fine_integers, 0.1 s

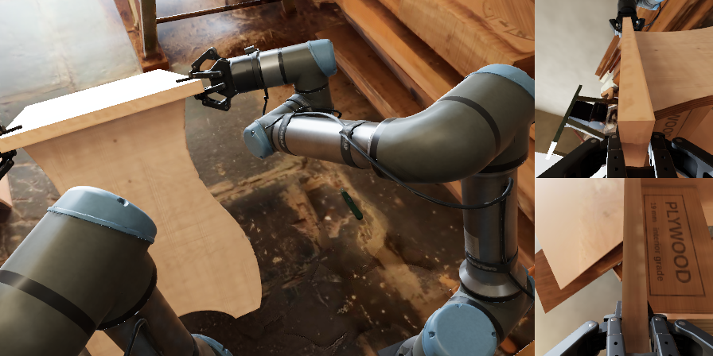R 637 38 739, 33 91 -26, -53 -5 -85, 27. L 612 380 738, 51 -81 -28, -53 -4 -85, 28. Camera -165 152 1417, 58 -22 -78, -35 -94 0
63699,3785,73941,-16682,7567,1073,2736,61203,37979,73795,-12523,21416,-18533,2775

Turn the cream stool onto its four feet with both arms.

62082,3731,73738,-16707,7436,919,0,59567,37833,73707,-12417,21401,-18499,27
